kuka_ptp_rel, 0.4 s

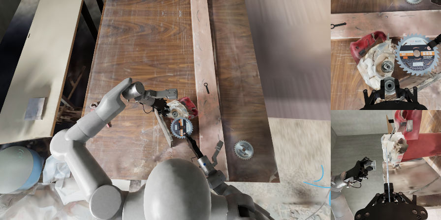R joints -27 47 -33 -126 113 -15 14, 334 -60 193, 83 56 -1, -1 0 -100, 1. L joints -82 42 77 -91 -39 45 -60, 453 52 256, 6 -57 -82, -100 -10 0, 20. Camera 64 34 1187, 38 3 -92, 6 -100 0

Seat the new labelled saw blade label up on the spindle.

R: PTP_REL {A1 1.14, A2 -0.72, A3 -0.33, A4 0.34, A5 -0.11, A6 0.17, A7 -0.91}
R: GRIP(0.0)
L: GRIP(10.1)
